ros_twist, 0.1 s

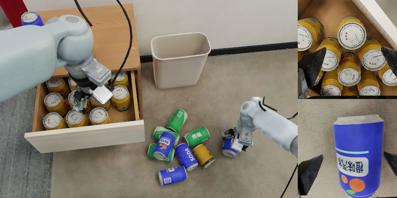R 451 -456 41, -1 0 -100, 52 85 -1, 89. L 516 97 465, 0 0 -100, -68 73 0, 79. Camera 86 1 1193, 50 -9 -86, -17 -98 0

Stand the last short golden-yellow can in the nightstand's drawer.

right_twist: {linear: {x: -0.003, y: 0.004, z: 0.145}, angular: {x: 0.00, y: 0.00, z: 0.00}}
right_gripper: {position: 0.090}
left_twist: {linear: {x: 0.000, y: 0.000, z: 0.000}, angular: {x: 0.00, y: 0.00, z: 0.00}}
left_gripper: {position: 0.080}
